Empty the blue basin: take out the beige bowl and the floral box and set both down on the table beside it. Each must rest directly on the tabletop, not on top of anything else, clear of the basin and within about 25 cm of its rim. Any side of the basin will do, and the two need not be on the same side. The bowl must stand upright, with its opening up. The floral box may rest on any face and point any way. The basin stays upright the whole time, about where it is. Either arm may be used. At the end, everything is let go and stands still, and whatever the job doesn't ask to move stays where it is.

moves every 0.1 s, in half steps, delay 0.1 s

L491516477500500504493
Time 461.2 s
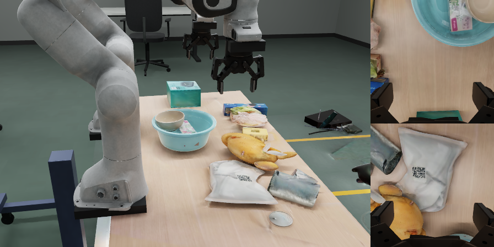C525 R541586488502600502401502486085e422505466 L518591608498600502401498487085e402504591

L481534454499498506493
L479534455499498506495
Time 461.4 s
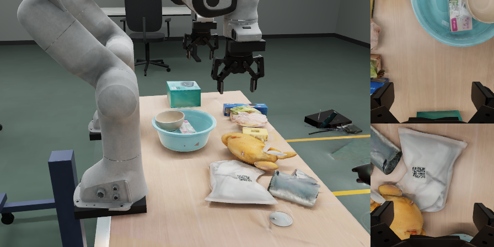C525 R541586488502600502401502486085e422505466 L518591607498600502401498487080e402504591

L472546442497496508490
L471552436497496508490
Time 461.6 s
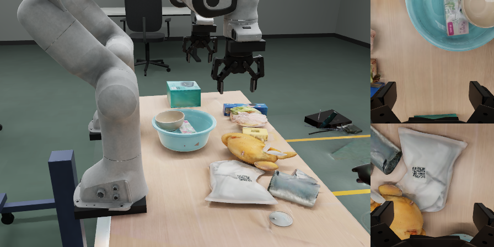C525 R541586488502600502401502486085e422505466 L516594603495600502401495488075e402504591

L466560428495494509493
L474548443497494506500
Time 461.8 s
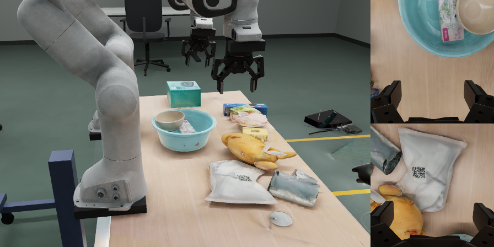C525 R541586488502600502401502486085e422505466 L513598598492600501401493487067e402504591

L476552443497494506490
L477558441497494506490
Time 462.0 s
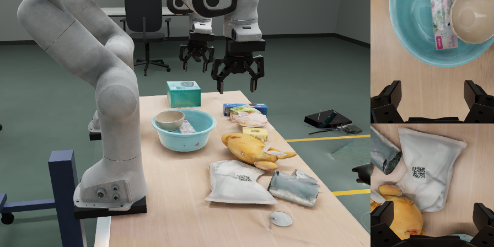C525 R541586488502600502401502486085e422505466 L512600595491600501401491487066e402504591

L474568433497494508492
L478556447497496506500
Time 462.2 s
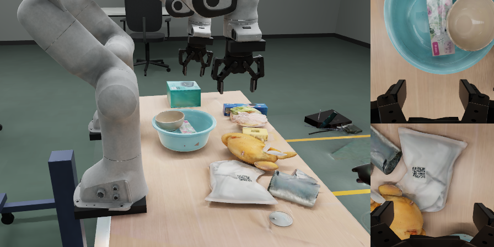C525 R541586488502600502401502486085e422505466 L510603591490599501401490486057e402504591

L478562447497496508489
L480564445497494508489
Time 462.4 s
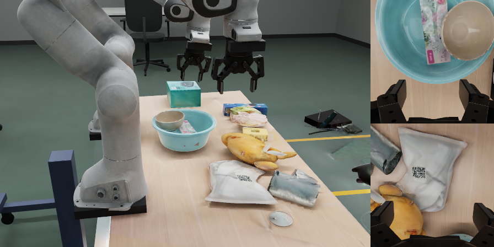C525 R541586488502600502401502486085e422505466 L508607587488599500402488486057e403504592

L478570443497494510490
L482564450497494508500
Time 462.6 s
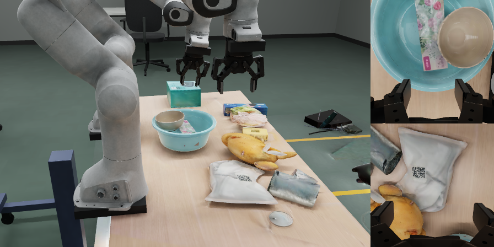C525 R541586488502600502401502486085e422505466 L507611583486599500402486486047e404503592

L485558458497494508492
L490552467497494506492
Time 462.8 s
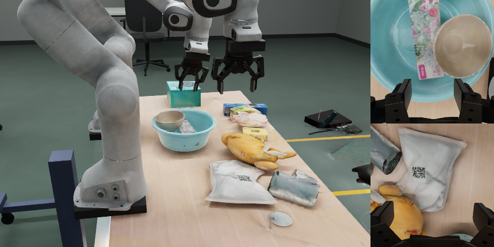C525 R541586488502600502401502486085e422505466 L505615580484599499402484485045e407502592

L491548473498496504494
L493542477500496504500
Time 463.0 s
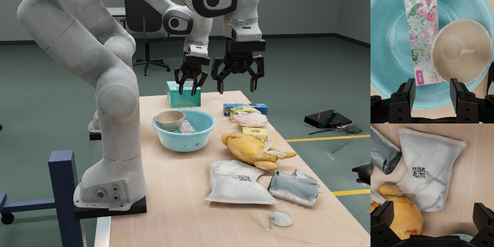C525 R541586488502600502401502486085e422505466 L504618578483599498403483485038e409501593

L492538479
L492534481
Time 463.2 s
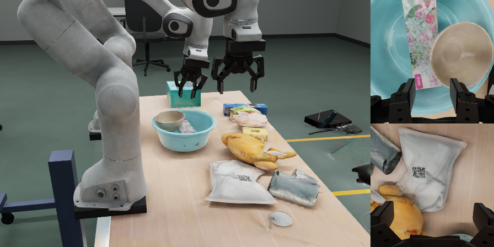C525 R541586488502600502401502486085e422505466 L504620577482598499403482485038e411501593

L494530481498496504500
L494530481
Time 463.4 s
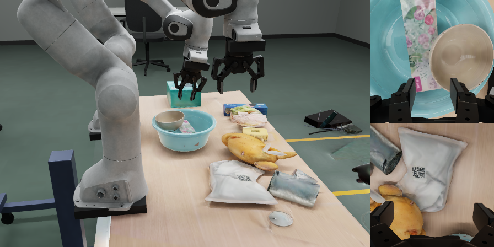C525 R541586488502600502401502486085e422505466 L504622576482598499403482485038e412500592

L494530481
L494526483
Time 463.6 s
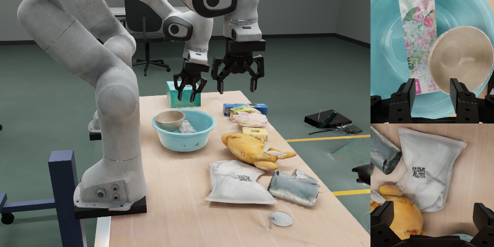C525 R541586488502600502401502486085e422505466 L504623575481598498403481485038e413500592

L493522487
L495516489
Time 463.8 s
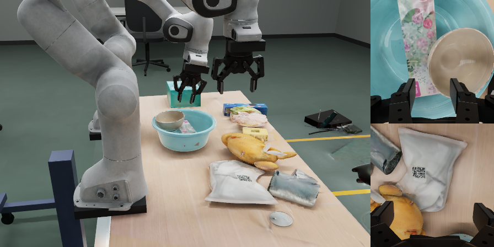C525 R541586488502600502401502486085e422505466 L503624575481598498403481485038e414500592

L497514492
L497512492
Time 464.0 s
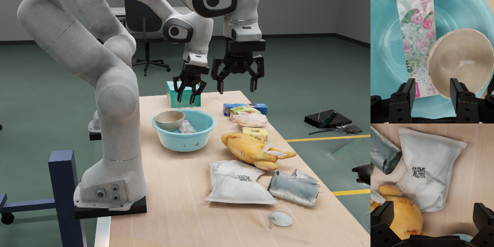C525 R541586488502600502401502486085e422505466 L503624574481598498403481485038e415499592

L497514492
L497512494
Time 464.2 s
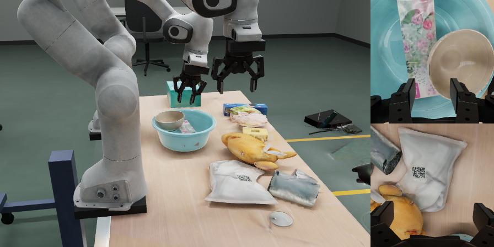C525 R541586488502600502401502486085e422505466 L503624574481598498403481484038e415499592

L498508496
L498504498
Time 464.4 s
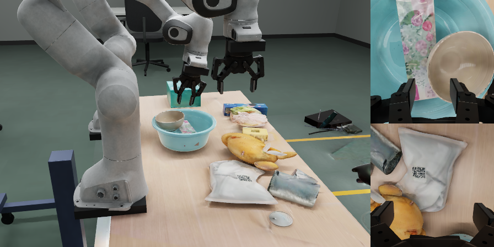C525 R541586488502600502401502486085e422505466 L503626574481598497403481483038e416499592

hold
hold
